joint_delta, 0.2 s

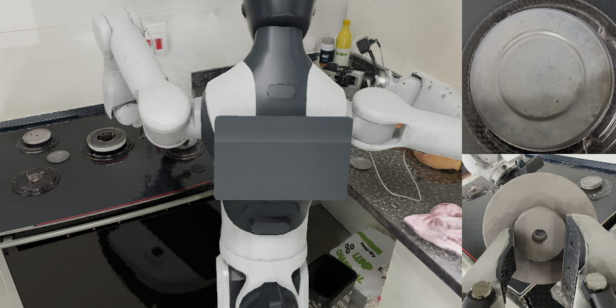R joints -160 -22 167 -132 11 -44 10, 312 -199 314, 42 91 7, 90 -40 -19, 28. L joints 137 63 -80 -99 -2 -19 44, 446 252 35, 40 -65 -64, -87 -50 -3, 119. Camera -937 144 856, 83 -4 -55, -5 -100 0

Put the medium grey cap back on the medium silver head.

R500500500500500500500472 L508499497505500502502501
